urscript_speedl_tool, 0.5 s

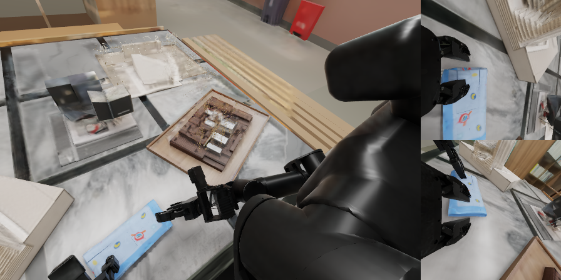R -77 696 231, -77 64 6, 53 59 61, 50. L -251 714 52, -44 81 39, 67 0 75, 50. Camera 732, 10 75 65, 99 -13 0

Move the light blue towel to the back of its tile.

speedl(in_tool([-0.005, 0.003, 0.005, 0.00, 0.00, 0.00]), a=5) # right
rq_move(206) # right
speedl(in_tool([0.001, 0.001, 0.001, 0.00, 0.00, 0.00]), a=5) # left
rq_move(206) # left
